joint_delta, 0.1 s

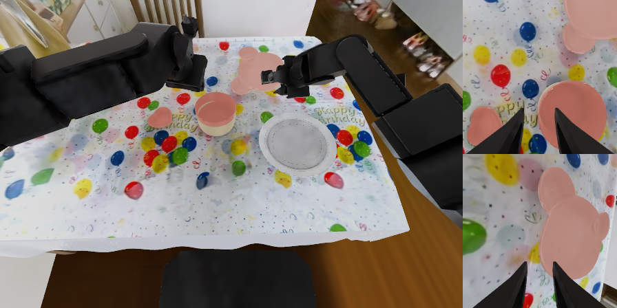R joints -46 21 37 -74 15 63 25, 684 -110 57, 49 37 -78, 81 13 57, 29. L joints 63 -33 -76 101 69 49 -63, 620 113 118, 42 -18 -89, -28 -96 6, 34. Torso joints 100. Base. Camera 215 25 473, 50 0 -86, 0 -100 0

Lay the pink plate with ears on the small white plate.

R500500500500500500500501 L493500500500500500500502 B500500500
